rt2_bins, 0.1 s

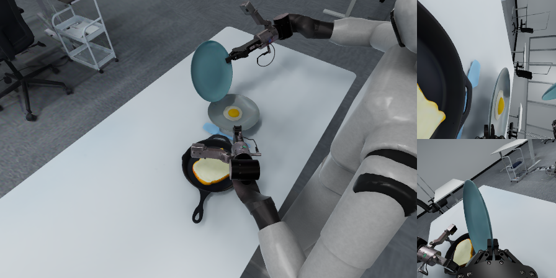R 521 -126 245, 38 90 -20, 79 -43 -45, 3. L 384 13 72, 54 -72 -43, 25 -35 90, 3. Camera 127 537 788, 35 -48 -80, -81 -59 0

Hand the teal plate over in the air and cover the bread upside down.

0 135 133 136 127 107 132 255 128 115 124 131 130 134 255
